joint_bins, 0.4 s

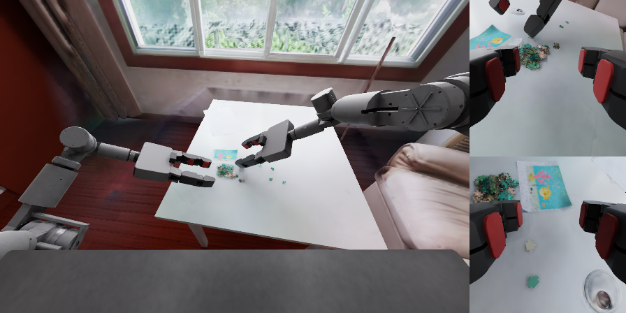R joints 7 97 83 40 -115 -50 69, 712 -44 37, 31 63 -71, 95 -29 15, 106. L joints -116 -71 107 -87 -81 80 50, 575 114 70, 11 -87 -48, -97 -20 16, 106. Torso joints 474. Base. Camera 139 -1 665, 67 0 -75, 0 -100 0

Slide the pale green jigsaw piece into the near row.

129 125 129 135 132 130 119 255 128 128 128 128 128 128 128 255 128 128 128 128
